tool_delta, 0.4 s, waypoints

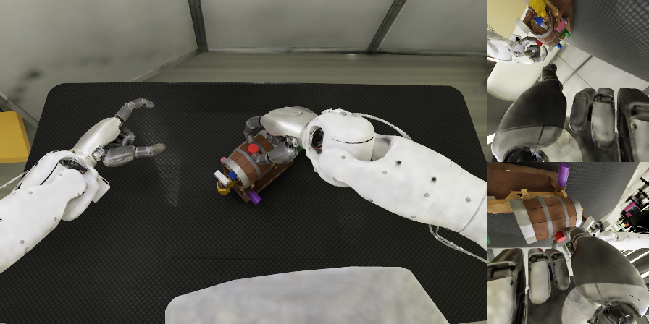R 21 632 328, -50 87 -6, 19 3 -98, 25, tips -40 -80 198, -36 -109 197, -18 -77 99, 1 -78 93, 19 -85 82. L -196 637 371, 82 50 28, -31 -2 95, 93, tips -63 48 198, -65 156 197, -21 74 101, -1 77 95, 18 83 84. Camera 786, 0 91 42, 100 0 0

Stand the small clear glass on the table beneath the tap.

R503501489500500500506t499502501i499498501 L500500500500500500503t500500500i500499500l500500500
